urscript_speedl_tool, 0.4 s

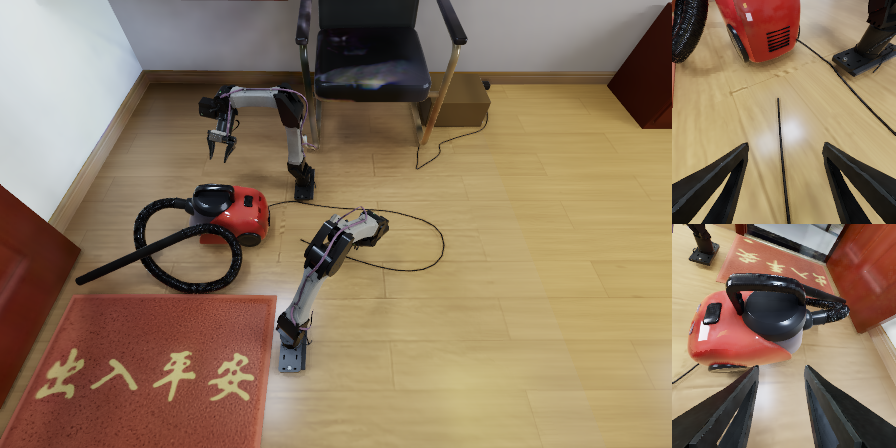R -447 882 923, -21 56 -80, -95 -29 5, 46. L -15 1048 670, -72 57 38, 48 2 88, 74. Camera 1146, 0 82 57, 100 0 0

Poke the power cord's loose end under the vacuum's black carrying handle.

speedl(in_tool([0.000, 0.000, 0.000, 0.00, 0.00, 0.01]), a=5) # right
rq_move(126) # right
speedl(in_tool([-0.065, -0.009, 0.058, 0.06, -0.02, -0.06]), a=5) # left
rq_move(136) # left
